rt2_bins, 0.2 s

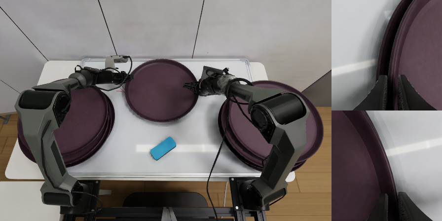R 432 -163 43, 40 5 -91, -19 -97 -13, 9. L 509 171 47, 48 -48 -73, -27 -88 40, 7. Camera -1 -2 761, 42 -1 -91, -2 -100 0

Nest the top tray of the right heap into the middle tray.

0 128 128 128 129 127 129 255 129 129 127 129 128 129 255
